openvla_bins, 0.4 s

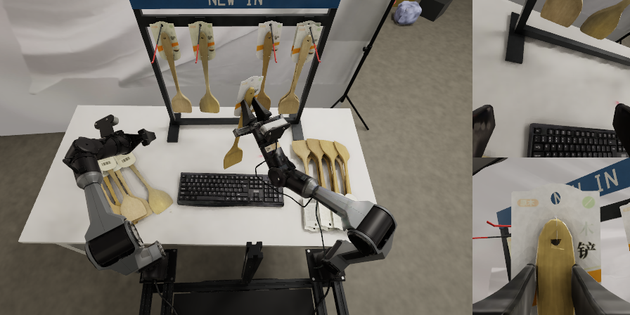R 40 -157 741, -40 -91 9, 84 -33 43, 27. L -322 -58 858, 33 -20 92, 90 -24 -37, 99. Camera 1016, 0 -51 -86

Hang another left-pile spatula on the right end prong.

143 121 130 131 157 151 0 89 132 146 107 104 118 255
